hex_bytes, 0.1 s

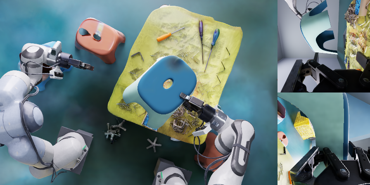R 191 1226 -20, -84 -1 55, 15 -96 22, 46. L -228 1356 119, 96 -2 -27, 1 100 -1, 88. Camera 1592, 0 100 0, 100 0 0

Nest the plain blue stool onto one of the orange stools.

83777784C811854792EF27C97AB8677FD8887FE001
